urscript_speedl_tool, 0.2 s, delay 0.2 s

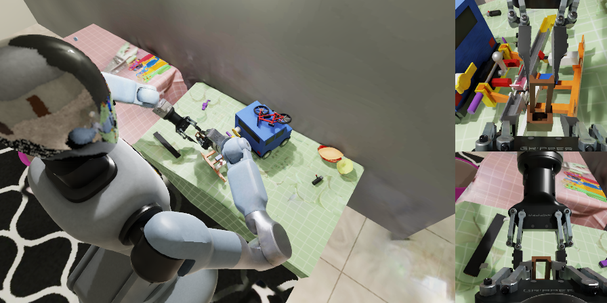R -130 965 717, -55 54 63, 57 -31 76, 23. L -128 1021 738, 72 62 -30, -58 30 -76, 50. Camera 1122, 0 84 55, 100 0 0

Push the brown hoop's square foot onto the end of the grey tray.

speedl(in_tool([0.000, 0.000, 0.000, 0.00, 0.00, 0.00]), a=5) # right
rq_move(255) # right
speedl(in_tool([-0.006, -0.003, -0.001, 0.01, -0.01, 0.01]), a=5) # left
rq_move(255) # left
